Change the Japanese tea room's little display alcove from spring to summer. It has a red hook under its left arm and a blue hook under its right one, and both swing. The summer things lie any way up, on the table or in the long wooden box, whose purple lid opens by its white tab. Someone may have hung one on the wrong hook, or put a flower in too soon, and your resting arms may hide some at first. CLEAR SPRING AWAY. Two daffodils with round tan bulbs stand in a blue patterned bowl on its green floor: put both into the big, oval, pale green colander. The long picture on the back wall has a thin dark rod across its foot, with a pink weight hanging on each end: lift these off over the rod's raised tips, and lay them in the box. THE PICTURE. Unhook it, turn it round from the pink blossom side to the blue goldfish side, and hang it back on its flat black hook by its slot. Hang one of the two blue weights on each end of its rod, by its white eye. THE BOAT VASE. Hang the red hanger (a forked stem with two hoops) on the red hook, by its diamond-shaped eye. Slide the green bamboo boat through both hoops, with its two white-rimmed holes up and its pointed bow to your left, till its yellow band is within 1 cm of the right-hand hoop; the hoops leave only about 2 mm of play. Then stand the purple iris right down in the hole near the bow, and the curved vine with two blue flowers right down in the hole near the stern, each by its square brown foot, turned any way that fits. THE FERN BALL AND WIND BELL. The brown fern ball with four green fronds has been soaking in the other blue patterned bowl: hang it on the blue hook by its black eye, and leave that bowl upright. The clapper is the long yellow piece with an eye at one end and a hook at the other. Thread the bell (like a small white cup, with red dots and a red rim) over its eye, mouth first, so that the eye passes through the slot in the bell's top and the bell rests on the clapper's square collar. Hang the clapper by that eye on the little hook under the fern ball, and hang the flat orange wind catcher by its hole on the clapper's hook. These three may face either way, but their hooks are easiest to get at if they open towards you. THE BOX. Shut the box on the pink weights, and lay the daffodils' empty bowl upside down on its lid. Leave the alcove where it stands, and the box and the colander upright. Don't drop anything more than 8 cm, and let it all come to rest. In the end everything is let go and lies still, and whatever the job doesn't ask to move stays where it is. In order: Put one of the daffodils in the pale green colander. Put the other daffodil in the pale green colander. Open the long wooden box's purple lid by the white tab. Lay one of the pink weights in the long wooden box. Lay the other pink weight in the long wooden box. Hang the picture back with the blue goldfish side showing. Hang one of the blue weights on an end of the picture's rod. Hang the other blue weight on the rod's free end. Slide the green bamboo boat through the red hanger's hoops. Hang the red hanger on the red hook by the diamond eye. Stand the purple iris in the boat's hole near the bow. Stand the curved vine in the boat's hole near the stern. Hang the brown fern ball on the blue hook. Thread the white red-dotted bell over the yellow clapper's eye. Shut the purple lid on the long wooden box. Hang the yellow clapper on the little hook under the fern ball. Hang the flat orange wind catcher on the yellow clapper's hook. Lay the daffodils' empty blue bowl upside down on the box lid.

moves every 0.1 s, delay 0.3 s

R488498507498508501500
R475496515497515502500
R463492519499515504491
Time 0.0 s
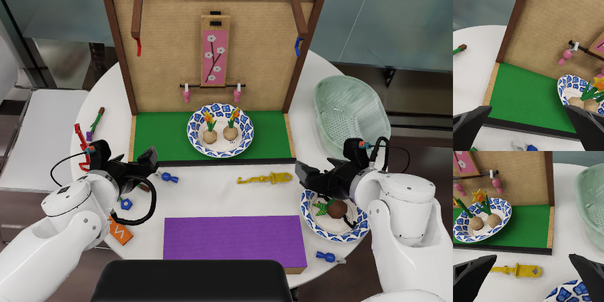C557 R555674358473557578596517521070e581657238 L457682367517547587591458506071e399652246

R466494519499515502491
R473495513499509502495e478512522
R474495515501508501492e482508522
R476497520501512498493
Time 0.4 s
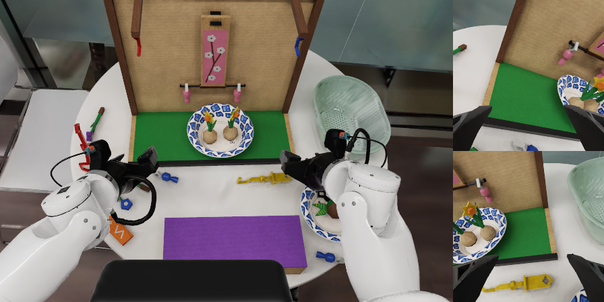C557 R546674365492560580598519496063e571663245 L457682367517547587591458506071e399652246

R472499517501510500500
R473499519501510499491e482503526
R474501522501512497491e483500532
R473501521501510497495
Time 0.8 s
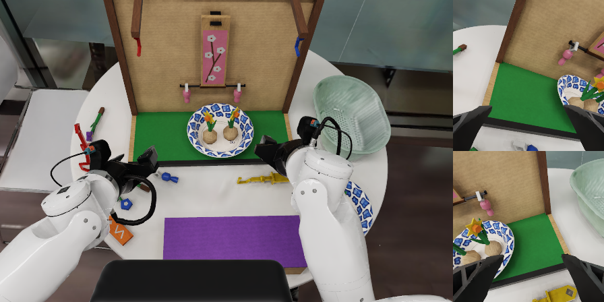C557 R536672371504558581596519482056e559667255 L457682367517547587591458506071e399652246

R472503519499510498492
R472503521498511497493
R473503519497510497500
R476503515494509498500
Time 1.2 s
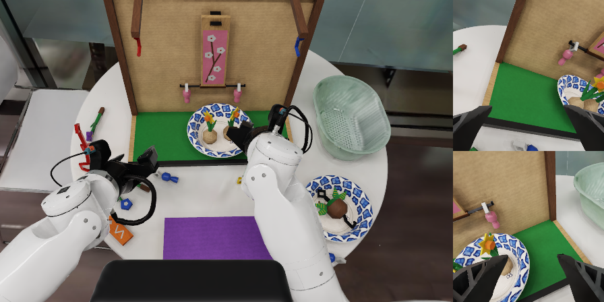C557 R526672380521557579592515464044e548667266 L457682367517547587591458506071e399652246

R480503511493508499500
R483501509494507500500e461487514
R488502507495505500500e467488509
R488503504495504501500
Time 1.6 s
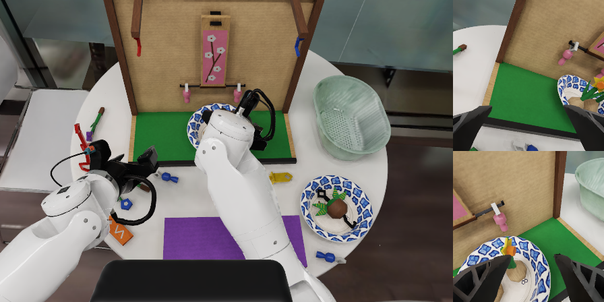C557 R516673386534562571587509451041e533663276 L457682367517547587591458506071e399652246

R493502503495504499500
R493501503495504500500
R494501503496504500500
R494501502496503500500
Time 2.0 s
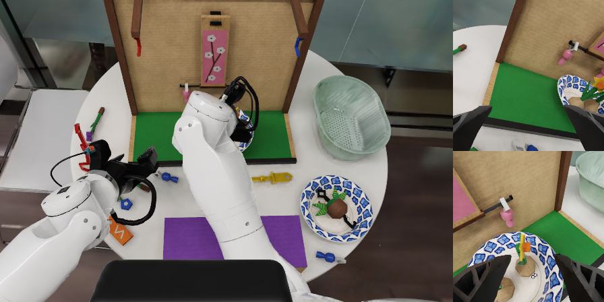C557 R512674388539566564583505445041e522659281 L457682367517547587591458506071e399652246

R494501502496503500500e484490506
R494501502496503500500e484489506
R495502501
hold
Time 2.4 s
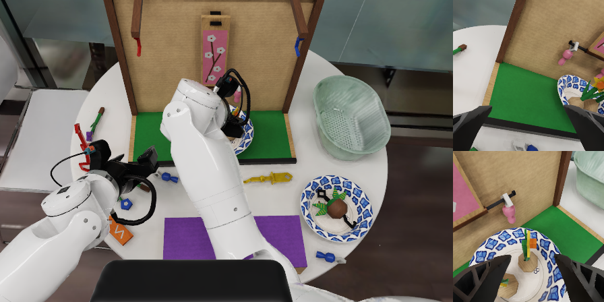C557 R510674389542569558580501440041e517655285 L457682367517547587591458506071e399652246

hold
hold
hold
R506507506
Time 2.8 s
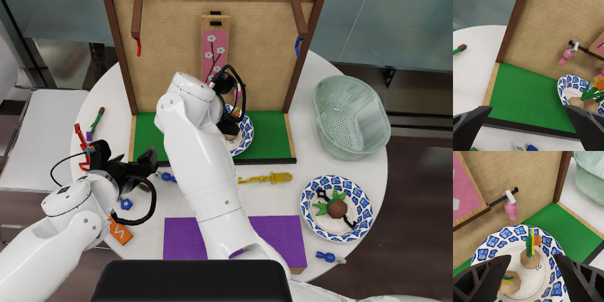C557 R509674389543571556579500439041e515653286 L457682367517547587591458506071e399652246

R510513511501499500500
R512515511
R508511507
R505508506
R504507506
R504507505
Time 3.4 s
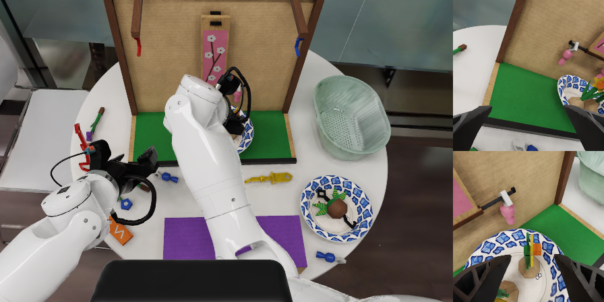C557 R512679393542570557580500440041e517654287 L457682367517547587591458506071e399652246

R503506504
R503505504
R503505504500499501500
R503505504
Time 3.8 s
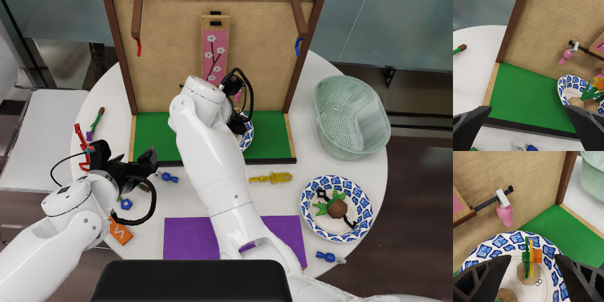C557 R514682395542570557580500440041e519654288 L457682367517547587591458506071e399652246

R503504503
R501502502500500500460
R500501501500500500460
R500500501500500500475
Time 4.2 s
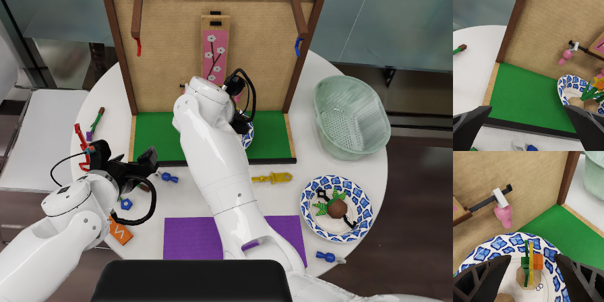C557 R515683396541571557580501441041e520654289 L457682367517547587591458506071e399652246

R500500500500500500483
R500500500500500500483
R500500500500500501483
hold
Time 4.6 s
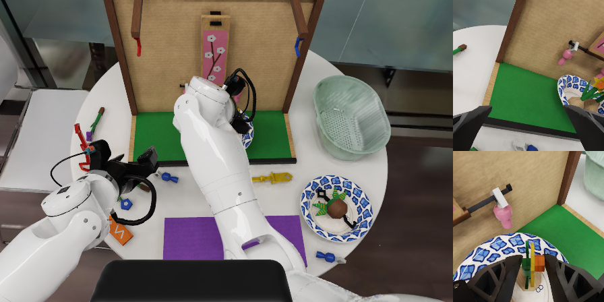C557 R515684397542571557580501440019e520654289 L457682367517547587591458506071e399652246

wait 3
R500492500
R501484500
R500475501
R499470501
R512473500504498497490
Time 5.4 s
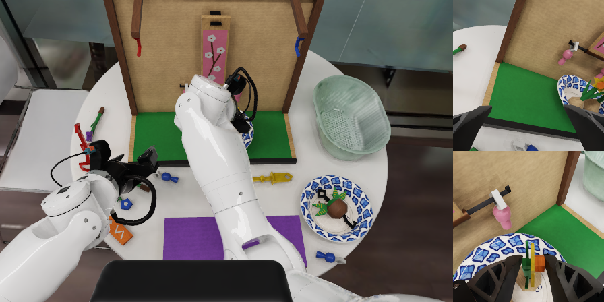C557 R515682396541571557580501440019e520654290 L457682367517547587591458506071e399652246

R526478499507496493490
R530485497506496492490
R528485496506496493490
R530484496507496494490
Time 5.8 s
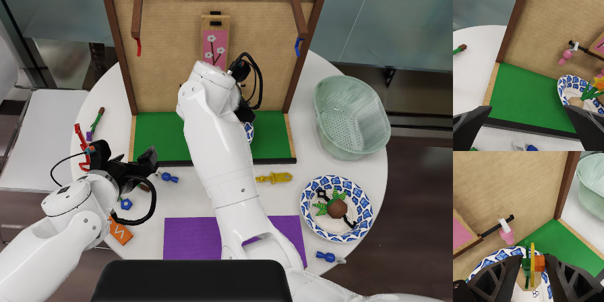C557 R520671396543567561582500443019e521654289 L457682367517547587591458506071e399652246

R533484495508495493490
R520490496505497495490
R520491495504498496490e512507489
R525487494505496496490e520508486
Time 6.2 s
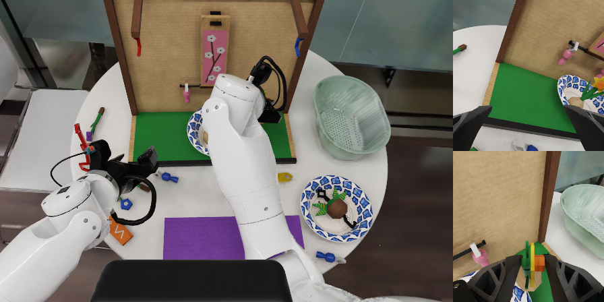C557 R533664395544556570586498449019e531660285 L457682367517547587591458506071e399652246

R535485491506496496490
R521490495504498497490
R521491494504499498490
R526489492505497498490
